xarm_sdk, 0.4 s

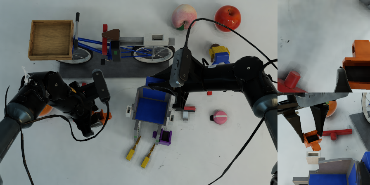R 398 -40 178, 11 85 -51, 98 -17 -7, 14. L 335 109 88, -2 -36 -93, -93 -35 16, 38. Camera 96 -8 934, 34 1 -94, 2 -100 0
right.set_servo_cartesian([397.8, -40.2, 178.2, -172.2, -59.0, 73.4])
right.set_gripper_position(118)
left.set_servo_cartesian([335.0, 108.9, 87.9, 170.5, -19.2, -66.4])
left.set_gripper_position(320)

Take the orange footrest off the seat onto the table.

right.set_servo_cartesian([413.9, -52.1, 176.6, -178.7, -58.3, 76.4])
right.set_gripper_position(0)
left.set_servo_cartesian([332.7, 117.5, 101.7, 173.6, -14.0, -48.8])
left.set_gripper_position(267)
